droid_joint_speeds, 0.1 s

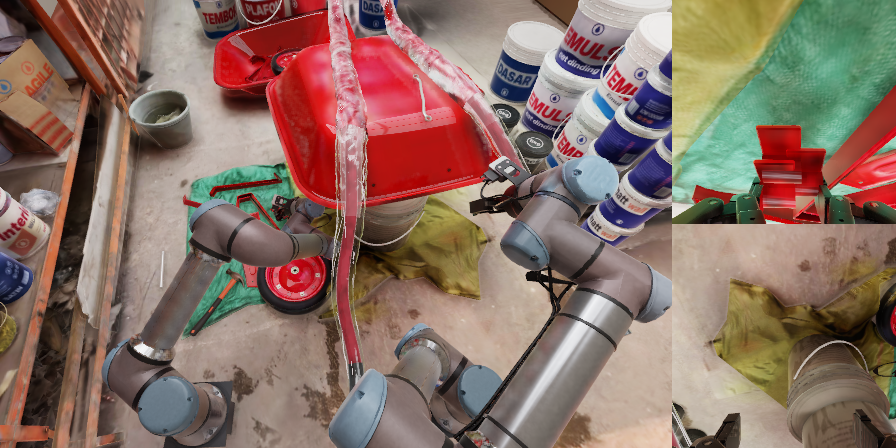R joints 45 -126 110 -93 -70 -42, 375 -413 609, 47 3 -88, -3 100 2, 87. L joints 55 -25 78 -151 -43 -78, 801 199 67, 50 55 -67, -74 68 0, 44. Camera -102 -20 1275, 56 -2 -83, -3 -100 0

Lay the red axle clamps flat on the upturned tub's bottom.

[0.00, 0.00, 0.00, 0.00, 0.00, 0.00, 0.01, 0.00, -0.14, 0.03, 0.10, 0.00, 0.00, 0.96]
